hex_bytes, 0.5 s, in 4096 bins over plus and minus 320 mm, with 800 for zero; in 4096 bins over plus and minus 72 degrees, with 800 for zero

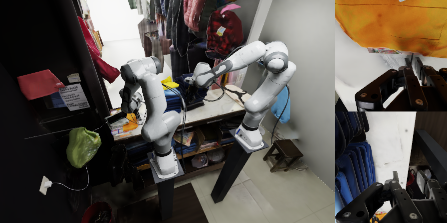R 165 803 1026, -26 96 -9, 32 0 -95, 35. L -249 985 1018, 25 97 7, -30 0 95, 12. Camera 999, 0 66 75, 100 0 0

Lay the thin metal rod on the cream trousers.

8008008008008008009A37FD7F37EC800800800FFF
